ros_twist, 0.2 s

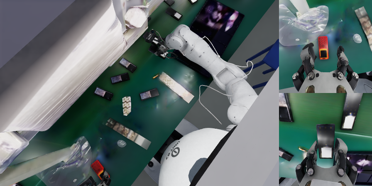R 480 -421 78, 38 6 -92, 15 -99 0, 55. L 264 356 103, 66 -14 -74, -22 -98 -1, 72. Camera 274 6 952, 13 -15 -98, -76 -65 0

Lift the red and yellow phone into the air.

right_twist: {linear: {x: -0.101, y: -0.090, z: 0.008}, angular: {x: -0.02, y: 0.01, z: -0.02}}
right_gripper: {position: 0.036}
left_twist: {linear: {x: -0.024, y: 0.014, z: -0.030}, angular: {x: 0.00, y: 0.05, z: 0.03}}
left_gripper: {position: 0.072}
